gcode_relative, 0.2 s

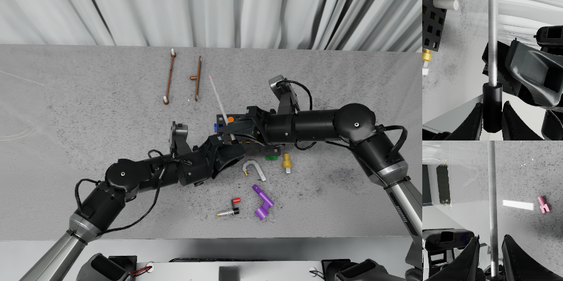R 297 2 215, 19 84 -50, 1 -51 -86, 19. L 242 4 217, 39 -87 -29, 22 -21 95, 16. Camera 61 52 740, 37 0 -93, 2 -100 0

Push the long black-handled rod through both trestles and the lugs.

T1 G91 G1 X-4.4 Y-20.2 Z9.3 A-0.2 B-2.4 C-0.2 S19.1
T2 G91 G1 X0.8 Y-1.1 Z-2.4 A0.1 B0.5 C0.0 S0.0
